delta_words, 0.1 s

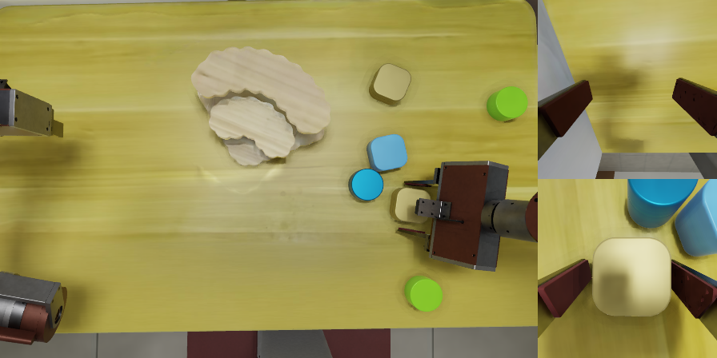R 243 717 -21, -42 91 6, 15 1 99, 76. L -375 620 102, -2 100 0, 100 2 -2, 84. Camera 742, -1 100 4, 100 1 0

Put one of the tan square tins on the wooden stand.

R down 1 tipaway 0 close 32 L left 2 up 1 tipaway 0
